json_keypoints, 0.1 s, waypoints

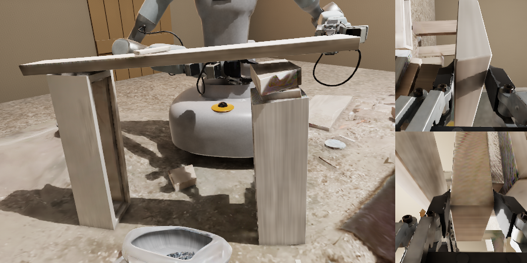R 411 143 480, 70 72 4, -1 7 -100, 42. L 432 317 557, 97 -25 1, -3 -5 100, 28. Camera 1198 171 643, -89 -23 -40, -23 97 -5
{"right": {"points": [327.1, 56.8, 474.3, 411.0, 140.5, 510.6, 410.3, 145.0, 448.7]}, "left": {"points": [315.5, 347.8, 555.6, 431.0, 316.3, 581.1, 432.2, 318.7, 532.9]}}

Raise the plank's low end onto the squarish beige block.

{"right": {"points": [328.0, 57.6, 472.4, 412.6, 140.0, 515.4, 411.9, 145.6, 440.8]}, "left": {"points": [315.8, 346.9, 555.9, 431.4, 315.7, 574.0, 432.3, 317.3, 541.4]}}
